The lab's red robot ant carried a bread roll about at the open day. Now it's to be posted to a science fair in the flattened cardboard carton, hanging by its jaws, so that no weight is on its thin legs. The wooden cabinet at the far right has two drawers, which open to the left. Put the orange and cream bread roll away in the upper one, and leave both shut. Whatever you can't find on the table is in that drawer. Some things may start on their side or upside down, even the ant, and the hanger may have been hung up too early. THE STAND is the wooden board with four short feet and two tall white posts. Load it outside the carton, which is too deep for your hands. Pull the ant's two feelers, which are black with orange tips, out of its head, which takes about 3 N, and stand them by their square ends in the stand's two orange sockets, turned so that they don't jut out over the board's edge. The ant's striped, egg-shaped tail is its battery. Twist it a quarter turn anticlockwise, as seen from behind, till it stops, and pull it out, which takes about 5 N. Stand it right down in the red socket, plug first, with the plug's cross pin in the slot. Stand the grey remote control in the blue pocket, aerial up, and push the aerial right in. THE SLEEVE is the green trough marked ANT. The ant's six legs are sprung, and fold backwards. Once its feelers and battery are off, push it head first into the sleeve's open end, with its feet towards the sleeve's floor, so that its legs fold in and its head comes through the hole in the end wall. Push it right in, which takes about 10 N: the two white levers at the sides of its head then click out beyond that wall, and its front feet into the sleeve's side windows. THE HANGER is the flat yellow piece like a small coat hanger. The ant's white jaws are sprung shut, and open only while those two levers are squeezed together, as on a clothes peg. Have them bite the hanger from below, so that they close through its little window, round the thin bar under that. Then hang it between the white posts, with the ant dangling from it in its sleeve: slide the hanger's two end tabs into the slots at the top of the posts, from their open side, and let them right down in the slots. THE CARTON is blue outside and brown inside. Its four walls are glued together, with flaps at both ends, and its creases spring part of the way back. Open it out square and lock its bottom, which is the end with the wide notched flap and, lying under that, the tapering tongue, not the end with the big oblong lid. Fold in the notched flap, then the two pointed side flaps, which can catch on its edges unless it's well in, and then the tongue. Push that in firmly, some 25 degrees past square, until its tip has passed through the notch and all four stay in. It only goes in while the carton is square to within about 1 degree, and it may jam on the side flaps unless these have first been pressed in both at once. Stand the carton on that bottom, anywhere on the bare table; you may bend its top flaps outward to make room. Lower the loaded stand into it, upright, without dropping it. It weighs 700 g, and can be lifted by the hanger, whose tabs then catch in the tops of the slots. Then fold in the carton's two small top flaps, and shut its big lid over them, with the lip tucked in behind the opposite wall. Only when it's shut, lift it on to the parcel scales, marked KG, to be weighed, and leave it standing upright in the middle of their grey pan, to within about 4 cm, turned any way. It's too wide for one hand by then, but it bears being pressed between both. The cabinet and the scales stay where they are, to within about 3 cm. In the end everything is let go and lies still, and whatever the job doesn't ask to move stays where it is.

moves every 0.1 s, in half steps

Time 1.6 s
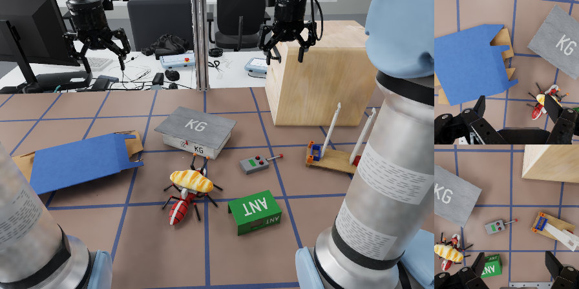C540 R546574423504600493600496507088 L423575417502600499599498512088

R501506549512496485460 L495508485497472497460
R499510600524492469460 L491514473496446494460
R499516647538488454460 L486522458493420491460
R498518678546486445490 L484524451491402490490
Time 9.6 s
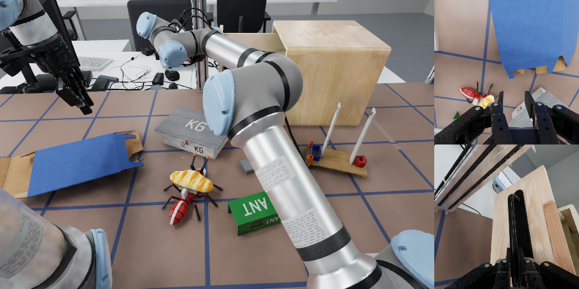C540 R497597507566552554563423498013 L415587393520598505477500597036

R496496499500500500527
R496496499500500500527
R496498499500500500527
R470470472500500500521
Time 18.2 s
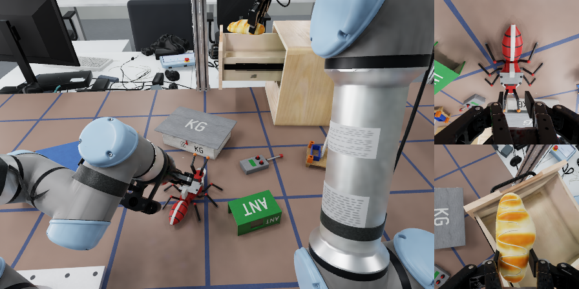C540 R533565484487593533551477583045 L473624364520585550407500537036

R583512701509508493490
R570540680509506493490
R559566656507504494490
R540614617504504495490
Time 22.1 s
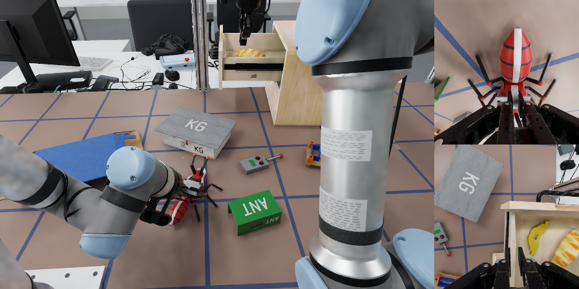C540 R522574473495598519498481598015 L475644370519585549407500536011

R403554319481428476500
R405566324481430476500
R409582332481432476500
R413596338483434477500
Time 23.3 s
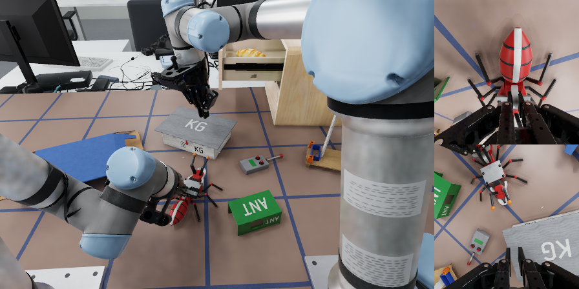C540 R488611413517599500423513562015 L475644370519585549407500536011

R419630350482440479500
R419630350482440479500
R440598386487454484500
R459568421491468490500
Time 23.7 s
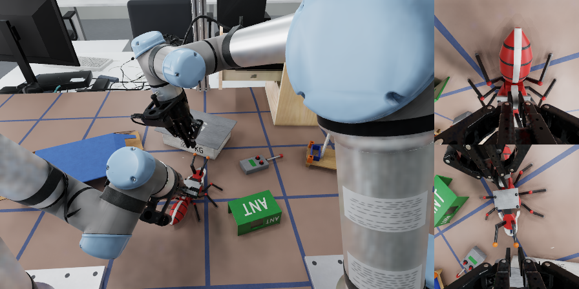C540 R479625398525597499413523543015 L475644370519585549407500536011

R479540454494482493500
R489520477497490497500
R495510490
R498506495
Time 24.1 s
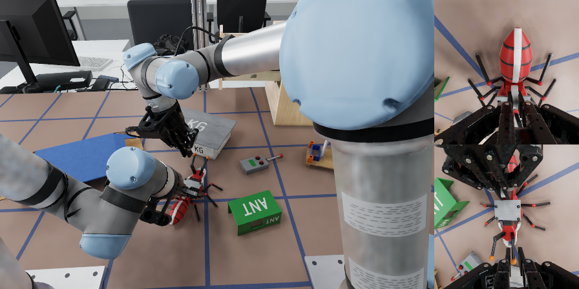C540 R476629392527596499410526536015 L475644370519585549407500536011

R501504498
hold
hold
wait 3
R513534500
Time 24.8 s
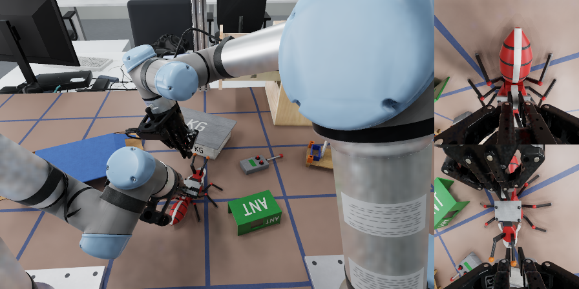C540 R477630392527596499410526535015 L475644370519585549407500536011

R522572498500502500500
R525584496
R525586496
R518564496
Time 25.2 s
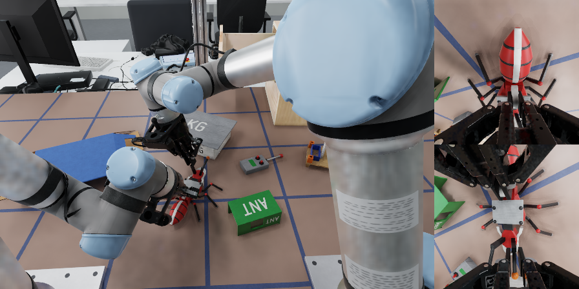C540 R479639392527596498410526536015 L475644370519585549407500536011

R513542499
R507522498
R504512500
R503506499500500500485
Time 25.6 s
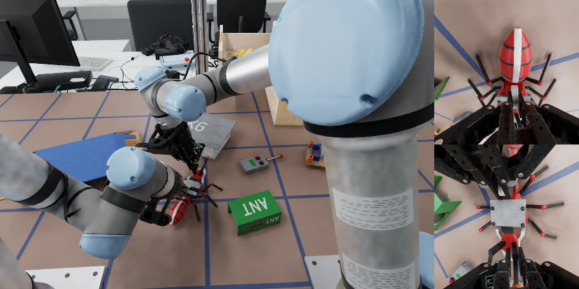C540 R480642391527596498410526536015 L475644370519585549407500536011

R500502500500500500485
R500502500500500500485
hold
R497492501500500500491
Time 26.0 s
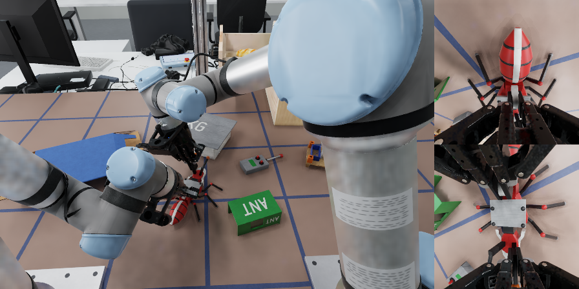C540 R481643391527596498410526536009 L475644370519585549407500536011

R496484500500500500491
R493476502500500500491
R492470504
R490464503
R490462505
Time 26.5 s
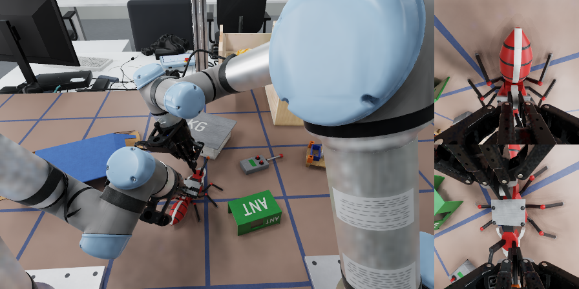C540 R480640392528596498410527536009 L475644370519585549407500536011

R490468503
R493476502
R493482502
R496488500
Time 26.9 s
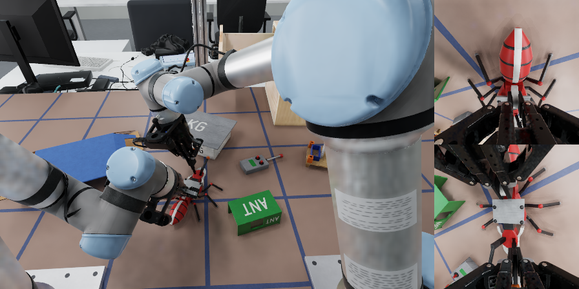C540 R479638392528596498410527536009 L475644370519585549407500536011

R496490500
R497492501
R497492501
R497494501
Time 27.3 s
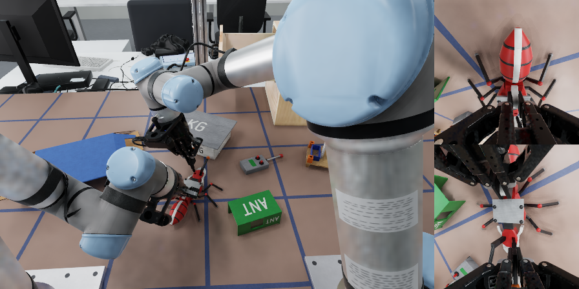C540 R479637392528596498410526536009 L475644370519585549407500536011

hold
hold
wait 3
R519468505500512500491
R536436511502522501491
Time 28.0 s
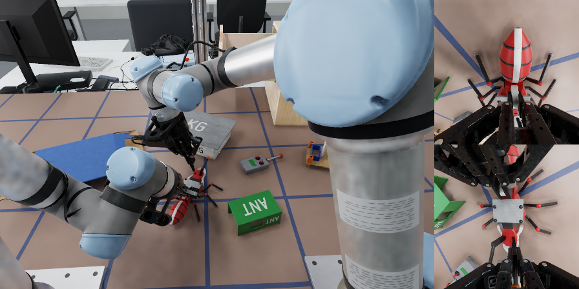C540 R479636392527596498411526537009 L475644370519585549407500536011

R584424521506544502491
R624424529511562504491
R661432532512578507491
R686442533514588507491
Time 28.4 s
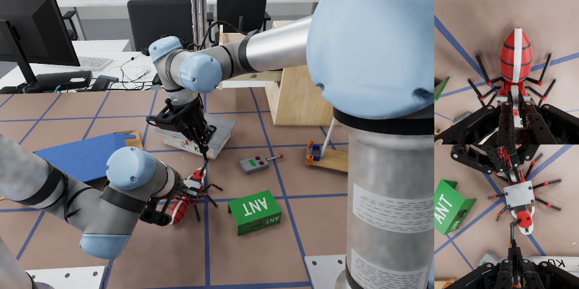C540 R492626395525597496421523557009 L475644370519585549407500536011

R698450535516592508491
R704454535516596508491
R708466537517596506491
R711476535517598506491
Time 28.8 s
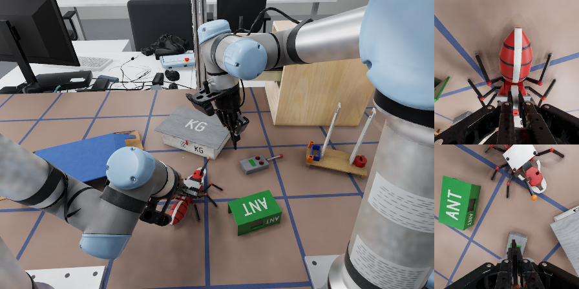C540 R516620400519598494449516584009 L475644370519585549407500536011

R713492536517598506491
R715504537516600508491
R715512537516600508491
R715518537516600508491
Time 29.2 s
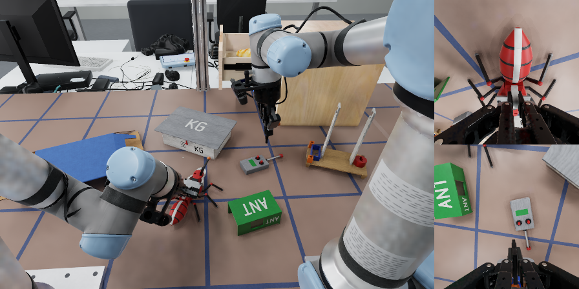C540 R542620405513599494487508599008 L475644370519585549407500536011

R712526534516596508491
R707532530517592506491
R673548517513570505491
R641562505509550503491
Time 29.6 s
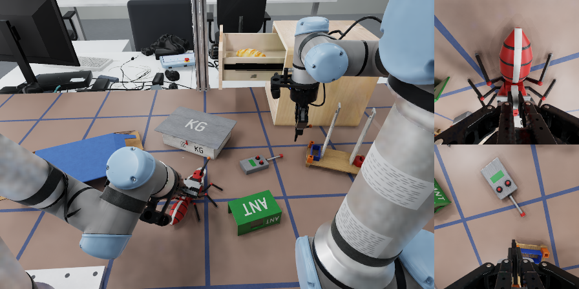C540 R566623409509600496524502597008 L475644370519585549407500536011

R610576492506530502491
R589588484502516501491
R561572484500508500491
R539552487
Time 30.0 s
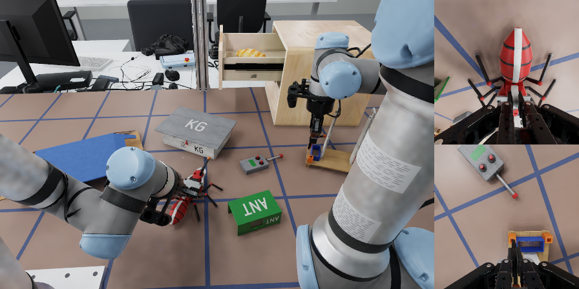C540 R576631408508600497533500594008 L475644370519585549407500536011

R522532491
R511518493
R506512496
R503508497
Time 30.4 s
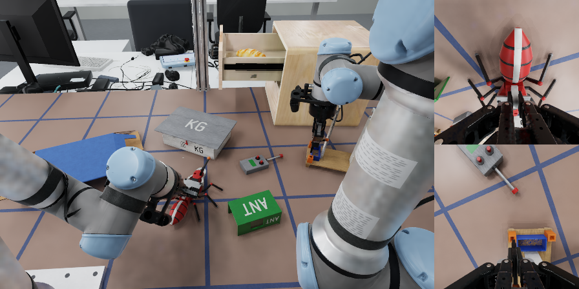C540 R579635408508600497533500594009 L475644370519585549407500536011

R503506497
hold
hold
hold
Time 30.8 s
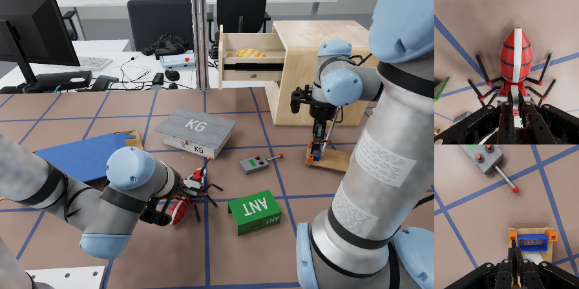C540 R579635407508600497534500594009 L475644370519585549407500536011

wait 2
R499508502
R500520500
R500528500
R498534499
R498534499
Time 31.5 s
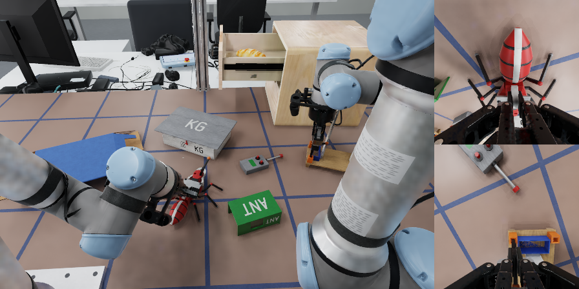C540 R579638407508600497534500594009 L475644370519585549407500536011

R500534500
R500526500
R497518501
R497510501
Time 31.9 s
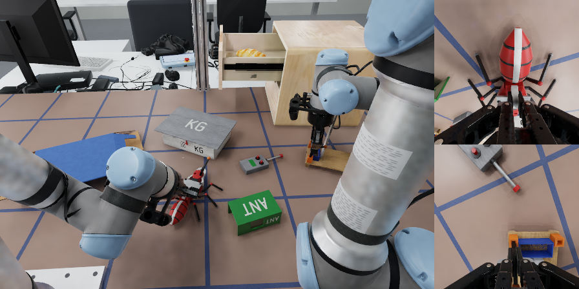C540 R579641407508600497534500594009 L475644370519585549407500536011

R497506501
hold
hold
hold
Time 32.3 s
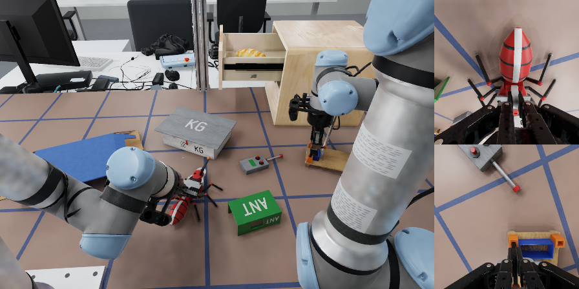C540 R579642407508600497534500594009 L475644370519585549407500536011

R500500500500500500514
R500500500500500500509
R500500500500500500509
R500500500500500500509
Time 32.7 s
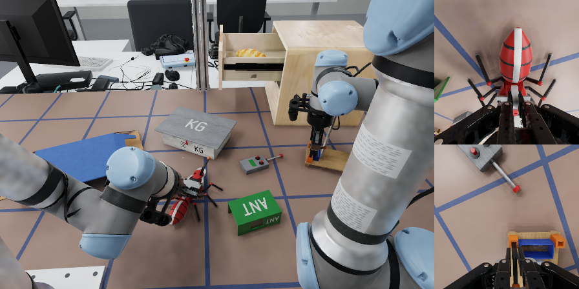C540 R579642407508600497534500594016 L475644370519585549407500536011

R496452500
R490402503
R458366514502498501500
R430346523502496501500
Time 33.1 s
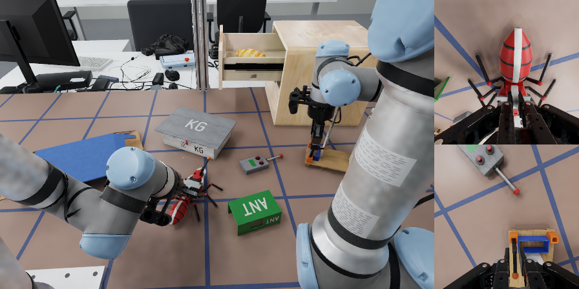C540 R577634408508600497533501594017 L475644370519585549407500536011

R391362513506476502500
R361384500509458503500
R337412480513434505500
R319436465517416506500
